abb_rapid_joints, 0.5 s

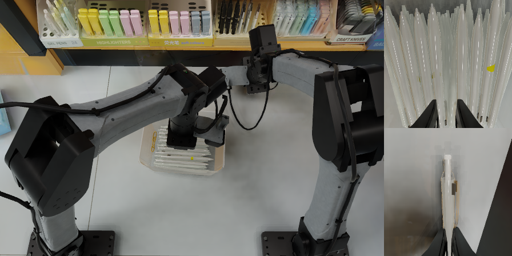R joints 12 121 78 -21 1 -88, 476 -177 15, 44 7 -89, 88 16 45, 7. L joints -46 114 86 -65 0 49, 250 18 69, -3 4 -100, -100 8 3, 18. Camera -1 -3 727, 40 0 -92, 0 -100 1
T_ROB_R: MoveAbsJ [11.9,121.3,78.4,-20.6,1.2,-88.3], vmax, fine, tool0;
T_ROB_R: g_MoveTo 7.4;
T_ROB_L: MoveAbsJ [-45.9,113.5,86.1,-65.4,-0.2,48.5], vmax, fine, tool0;
T_ROB_L: g_MoveTo 17.5;

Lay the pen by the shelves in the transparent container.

T_ROB_R: MoveAbsJ [22.7,106.9,90.6,-59.7,5.1,-76.3], vmax, fine, tool0;
T_ROB_R: g_MoveTo 0.0;
T_ROB_L: MoveAbsJ [-28.3,89.9,84.9,-79.9,3.4,49.8], vmax, fine, tool0;
T_ROB_L: g_MoveTo 28.8;
